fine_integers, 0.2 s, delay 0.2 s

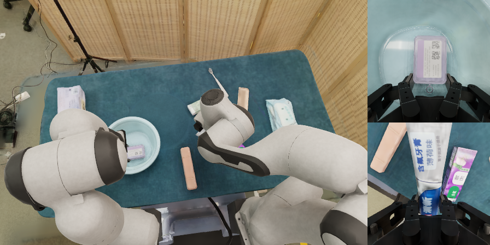R 256 -126 167, -19 -18 -97, 68 -73 0, 30. L 313 284 30, 2 -30 -95, -100 -8 0, 55. Camera -27 37 1142, 38 -2 -92, -10 -99 -2
25557,-12605,16723,28132,11029,-3746,2996,31318,28435,3030,21415,-19733,3337,5546

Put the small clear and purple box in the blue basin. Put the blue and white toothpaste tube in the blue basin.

25554,-12601,16723,28124,11058,-3748,33,31321,28481,2991,21407,-19658,3329,1542
